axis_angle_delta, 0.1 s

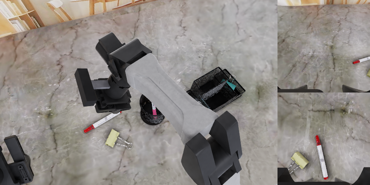R 433 -6 85, -3 50 -87, 100 7 1, 44. L 305 251 195, 72 1 -70, 1 -100 0, 74. Camera 147 1 742, 42 -12 -90, -27 -96 0

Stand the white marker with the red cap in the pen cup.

right position: 0.1 0.0 -1.4; rotation: -0.55 0.57 0.61 0.9; gripper: 4.3
left position: -0.6 0.1 0.2; rotation: 0.19 0.79 -0.59 0.7
